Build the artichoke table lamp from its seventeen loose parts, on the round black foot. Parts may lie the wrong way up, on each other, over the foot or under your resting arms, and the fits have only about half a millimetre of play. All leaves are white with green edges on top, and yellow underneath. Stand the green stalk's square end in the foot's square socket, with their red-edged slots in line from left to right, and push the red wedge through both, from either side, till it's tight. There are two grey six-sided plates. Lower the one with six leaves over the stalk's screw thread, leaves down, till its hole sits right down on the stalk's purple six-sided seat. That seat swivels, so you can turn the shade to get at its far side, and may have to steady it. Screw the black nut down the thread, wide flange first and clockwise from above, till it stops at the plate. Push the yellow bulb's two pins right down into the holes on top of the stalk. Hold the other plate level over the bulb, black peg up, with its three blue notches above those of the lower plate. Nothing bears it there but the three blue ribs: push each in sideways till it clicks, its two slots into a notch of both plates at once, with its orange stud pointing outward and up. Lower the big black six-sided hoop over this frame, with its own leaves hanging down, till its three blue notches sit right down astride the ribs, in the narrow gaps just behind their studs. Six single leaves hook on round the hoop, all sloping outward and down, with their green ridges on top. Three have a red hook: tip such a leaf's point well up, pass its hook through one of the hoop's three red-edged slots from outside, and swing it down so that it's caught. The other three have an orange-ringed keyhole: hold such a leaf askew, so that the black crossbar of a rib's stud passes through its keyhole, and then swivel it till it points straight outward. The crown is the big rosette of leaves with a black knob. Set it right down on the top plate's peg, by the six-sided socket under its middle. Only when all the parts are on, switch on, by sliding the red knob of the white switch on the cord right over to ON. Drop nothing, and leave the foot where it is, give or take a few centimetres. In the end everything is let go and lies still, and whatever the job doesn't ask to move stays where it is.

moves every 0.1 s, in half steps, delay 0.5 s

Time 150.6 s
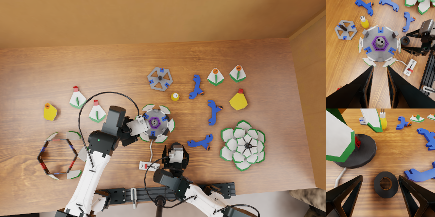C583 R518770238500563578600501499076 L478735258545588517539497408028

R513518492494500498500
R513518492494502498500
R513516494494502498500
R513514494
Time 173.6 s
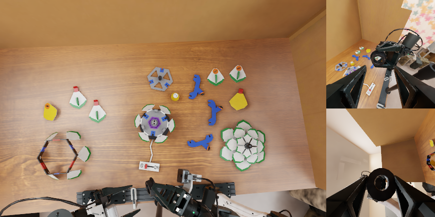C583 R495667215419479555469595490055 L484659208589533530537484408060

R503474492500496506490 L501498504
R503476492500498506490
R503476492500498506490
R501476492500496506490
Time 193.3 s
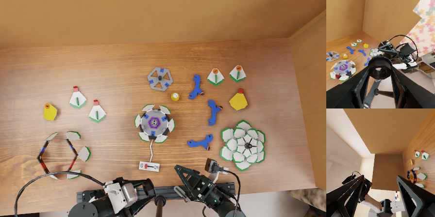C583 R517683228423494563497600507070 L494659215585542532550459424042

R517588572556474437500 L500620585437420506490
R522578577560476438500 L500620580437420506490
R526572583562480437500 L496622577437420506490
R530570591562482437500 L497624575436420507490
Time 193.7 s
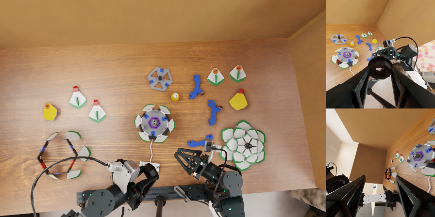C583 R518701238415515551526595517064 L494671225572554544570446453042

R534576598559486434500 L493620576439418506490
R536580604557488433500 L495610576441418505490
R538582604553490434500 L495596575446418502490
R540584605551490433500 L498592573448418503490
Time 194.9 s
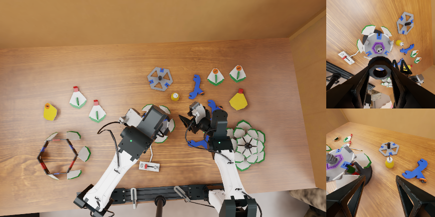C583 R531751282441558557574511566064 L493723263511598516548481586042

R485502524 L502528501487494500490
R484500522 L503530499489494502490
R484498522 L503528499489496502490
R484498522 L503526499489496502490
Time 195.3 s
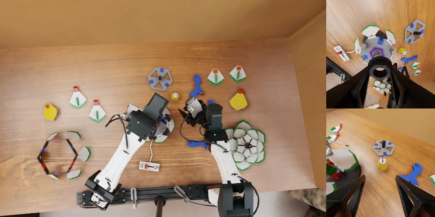C583 R530755287445560558574502567064 L494729266508599509536489593042

R487498519 L503524499491496501490
R488496515 L503520499492496499490
R489494513 L501518496492496499490
R489494513 L499518496491496501490
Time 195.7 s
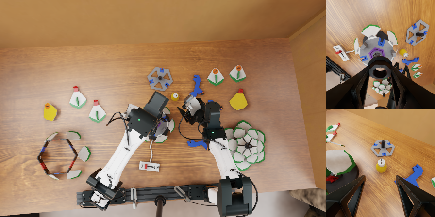C583 R529757289445560559574501568064 L494731267508599507534491593042

R489494513 L502518494491496501490
R493496508 L501518496493496502490
R494496506 L503518497494496500490
R494496506 L503516497494496500490
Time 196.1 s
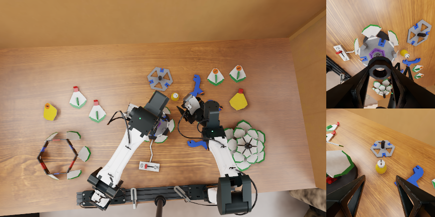C583 R528757290445560559574501568064 L493732267507600505534493594042

R494496506 L502518494491496501490
R494496506 L502518494491496501490
R494496506 L501518496491496501490
R494496506 L503516497494496500490
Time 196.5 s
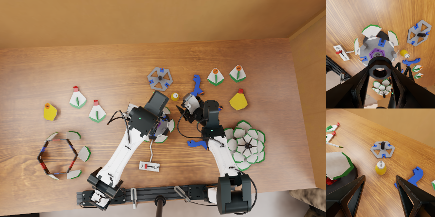C583 R528757291445559559573500568064 L493732267507600505534493594042

R494496506 L503516497494496500490
R494498506 L501518496494498500490
R497500503 L502518494491498501490
L500518494491498501490
L501518496491498501490
L503518497494498500490
L503516497494498500490
L501518496491498501490
L502518494491498501490
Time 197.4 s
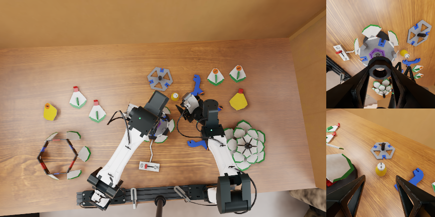C583 R527756292445559559573500568064 L493732267507600505534493594042

L503516497494498500490
L503516497494498500490
L501516496494498500490
L501518496491498501490
L502518494491498501490
L501518496494498500490
L503516497494498500490
L500518494491498501490
L502518494491498501490
L501518496491498501490
L503516497494498500490
L503516497494498500490
L501516496494498500490
L501516496491498501490
L502518494491498501490
L503516497494498500490
L503518497494498500490
L501518496493498502490
L500518494491498501490
L502518494491498501490
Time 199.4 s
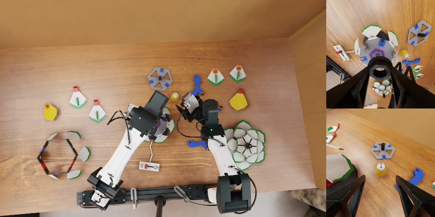C583 R527756292445559559573501568064 L493732267507600505534493594042

L501518496494498500490
L503518497494498500490
L500518494491498501490
L500518494491498501490
L501518496491498501490
L501518496494498500490
L503516497494498500490
L500518494491498501490
L502518494491498501490
L501518496493498502490
L503516497494498500490
L501518496494498500490
L501518496491498501490
L500518494491498501490
L506514494496498501490
L511510491498500499490
L510522484495498502490
L510532478492494506490
L507540475491492507490
L509536475491492507490
L503530478493492508490
L500524483495494507490
L498528487495496507490
L498526487496496505490
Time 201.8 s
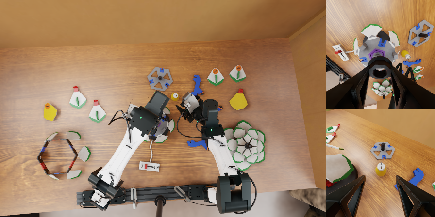C583 R527756292445559559573501568064 L494734267507600504533494594042

L498524487
L496522486
L499522485
L501514485
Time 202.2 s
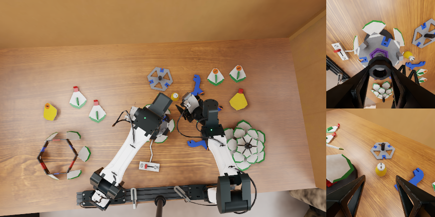C583 R527756292445559559573501568064 L495738265505600502531496595042

L501514485
L501514485
L501514485
L501514485
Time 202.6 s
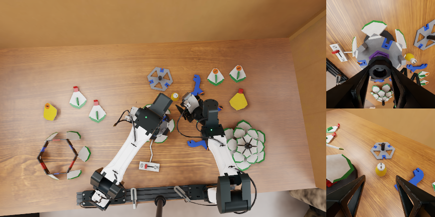C583 R527756292445559559573501568064 L495741265504600502530497595042

L501514485
L501514485
L500514487
L500512487
L501512490495500502490
L501512490495500502490
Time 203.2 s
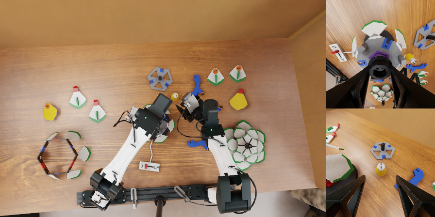C583 R527756292445559559573501568064 L495741265504600503530496595042

L501512490493502502490
L501520492493502502490
L501526496492502499490
L500528494491502501490
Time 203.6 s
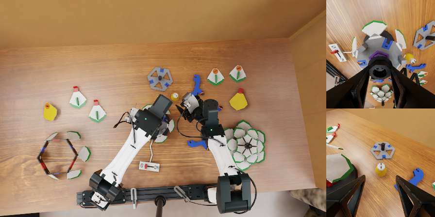C583 R527756292445559559573501568064 L495741265504600504529495596042

L500534494489502500490
L498540493487502502490
L498540493485502501490
L498546493483502500490
L501552492481502500490
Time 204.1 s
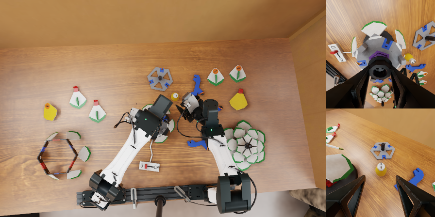C583 R527756292445559559573501568064 L495741265504600504529495596042

L501552492481502500490
L501552490480502502490
L501552490482502502490
L501552492482502502490
L500552489482502502490
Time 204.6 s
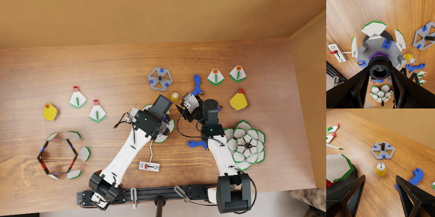C583 R527756292445559559573501568064 L495741265504600505529494596042

L501552490482502502490
L501552490482502502490
L501552490482502502490
L501552490482502502490
L499552491484536503508
L496554492486570504500
L498554489488596504500
L500550487490610503500
L503536484491616501500
L507538481493620502500
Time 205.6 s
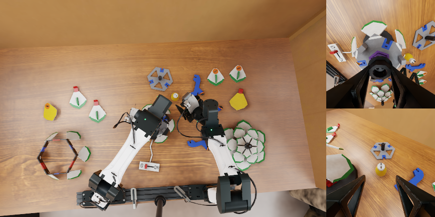C583 R527756292445559559573501568064 L495741265505600504531494595042

L508538484493622502500
L507538486492624504500
L500500500500500500500
L500500500500500500500
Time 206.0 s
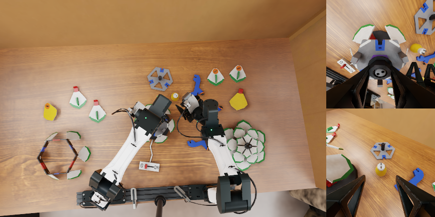C583 R527756292445559559573501568064 L494743265504600503571495570042

L501502498498490499500
hold
hold
L501502496499536502500
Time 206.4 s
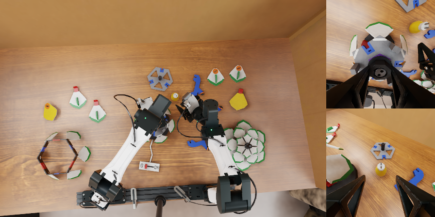C583 R527756292445559559573501568064 L494744265504600504594495534042

L501504496503570503500
L503506497504596506500
L501506496504610506500
L502508494506620506500
L502508494506622508500
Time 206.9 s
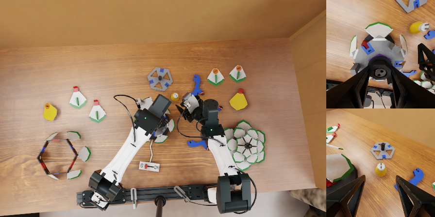C583 R527756292445559559573501568064 L494744265504600504593495536042

L500508494506624508500
L500510494505624510500
L498510493505626510500
L498510493505626510500
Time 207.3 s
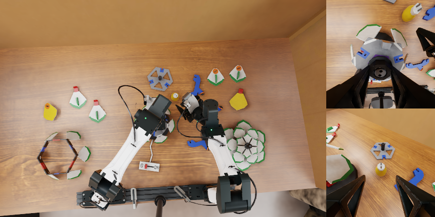C583 R527756292445559559573501568064 L494744264505600504599496490042

L498510493505626510500
L496508492505626510500
L496508494505626510500
L496508494507626511500
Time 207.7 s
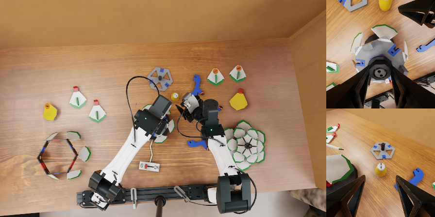C583 R527756292445559559573501568064 L494744264505600505578499437042

L496508494507624509500
L495508496506624508500
L495510496505622510500
L494508498505622510500
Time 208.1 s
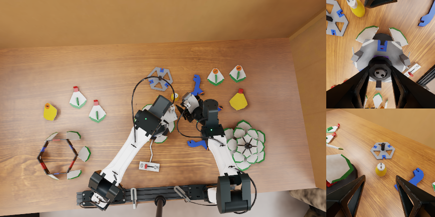C583 R527756292445559559573501568064 L494744264505600505537503407042

L494508498505622510500
L494508498506622508500
L496508499504588508500
L494508498501554504500
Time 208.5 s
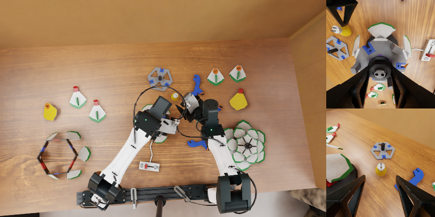C583 R527756292445559559573501568064 L493745264505600506479507403042

L494506498499528504500
L496506499499514502500
L496506499499508502500
L496506499
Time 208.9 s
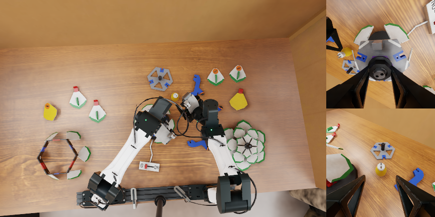C583 R527756292445559559573501568064 L493745265505600506429508430042

L494506498
L494506498
L494506498
L494506498
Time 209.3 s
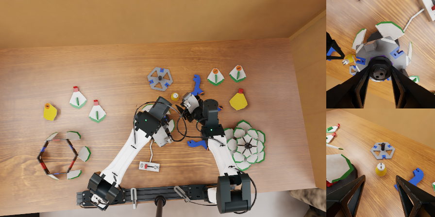C583 R527756292445559559573501568064 L493745265505600506419508442042

L494506498
L496506499
L496506499
L496506499
L497506497
L499506497
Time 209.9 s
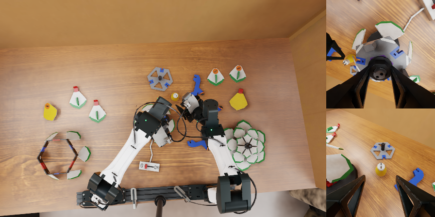C583 R527756292445559559573501568064 L493745265505600506418508443042

L499506497
L498506499
L498506499
L498506499
L498506499
L498506499
L498506499
L498506499
L498506499
L500498500494504506519
L504492499489506513519
L509490510493506508510
L515490518
L512490515505462498500
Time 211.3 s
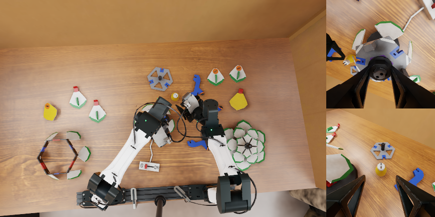C583 R527756292445559559573501568064 L493745265505600506418508444042

L510488514505420498500
L512488513503386497500
L512490513504368495500
L512492513504360495500
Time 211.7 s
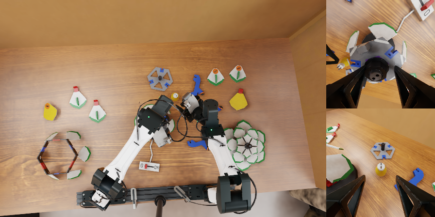C583 R527756292445559559573501568064 L492745263499600500416499446060

L512490513504356495500
L512490513504354495500
L512490513504354495500
L512490513504352495500
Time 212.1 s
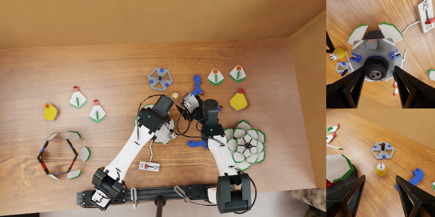C583 R527756292445559559573501568064 L492745263498600500439499421060

L512490513504352495500
L512490513504352495500
L512488513504352495500
L514488515504352495500
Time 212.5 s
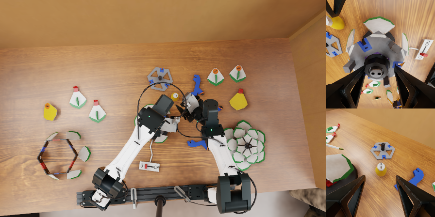C583 R527756292445559559573501568064 L492745263498600500510500401060

L514488515505352493500
L514490513505352493500
L515490512505352493500
L514490509503352492500
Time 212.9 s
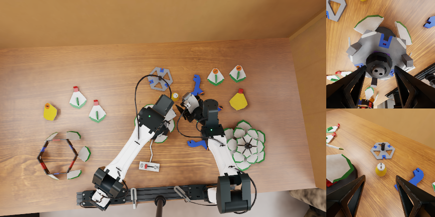C583 R527756292445559559573501568064 L492745262497600499565501424060

L511490510502352494500
L511490512504392495500
L508490513506432496500
L503490516505462498500
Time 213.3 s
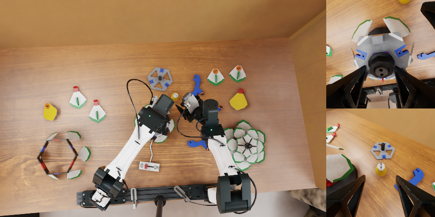C583 R527756292445559559573501568064 L493745262497600498600503492060

L500490517507478498500
L500490517506486500500
L500490517506488500500
L500490519506490500500
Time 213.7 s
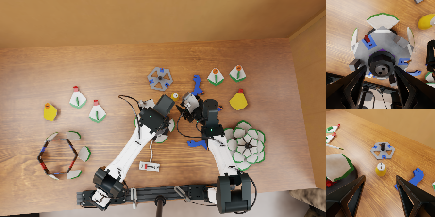C583 R527756292445559559573501568064 L495745261499600496589502545060

L500490519507492498500
L500490519507492498500
L500490519506492500500
L500490519506492500500
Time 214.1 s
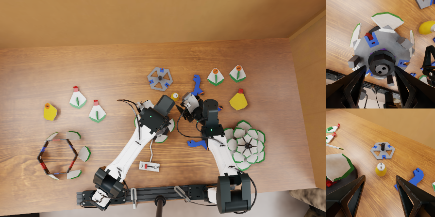C583 R527756292445559559573501568064 L495745261500600496586502550060

L500490519506492500500
L502490520509492499500
L501490522509494499500
L498490518506494500500
L498490518506494500500
L500490519506494500500
L500490519507494498500
L500490519507494498500
L500490519506494500500
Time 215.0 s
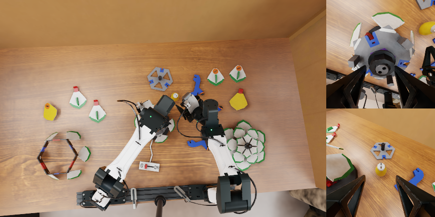C583 R527756292445559559573501568064 L495745261500600496586502551060

L500490519506494500500
L500490519507494498500
L501490522509494499500
L500490519506494500500
L500490519506494500500
L494490523506492500500
L488490528509490499500
L486486535511484500500
L481482538511480500500
L478478545513476500500
L476476551516474501500
L480478546516478501500
L493484532511486500500
L504486520507494498500
L506488515507498498500
L509492510505500498500
L511494504503502497500
